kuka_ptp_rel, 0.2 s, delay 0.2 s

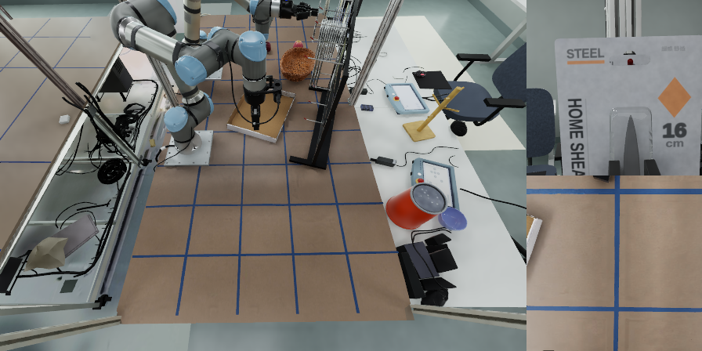R joints 53 -103 99 -87 -89 -37, 402 -504 357, 0 0 -100, 1 -100 0, 88. L joints -103 -108 -104 31 90 -1, 689 79 485, 98 -22 -1, -22 -98 0, 16. Camera 433 -1113 997, -1 48 -87, 100 -1 -1

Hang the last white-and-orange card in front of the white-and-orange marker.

L: PTP_REL {A1 -0.01, A2 -0.62, A3 0.82, A4 -0.18, A5 0.00, A6 0.00}
L: GRIP(0.0)
